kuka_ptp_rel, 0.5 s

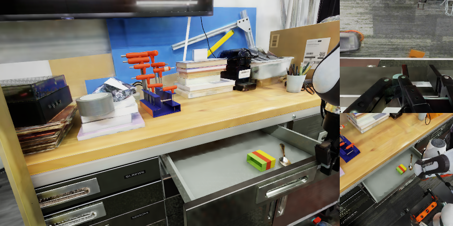R joints -52 -8 35 -163 10 158 -29, 342 -121 241, -1 -2 -100, -5 100 -2, 34. Camera 98 383 576, 91 -23 -34, -27 -96 -8

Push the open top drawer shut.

PTP_REL {A1 1.18, A2 0.73, A3 -0.58, A4 -1.43, A5 3.88, A6 5.44, A7 -3.13}
GRIP(35.2)
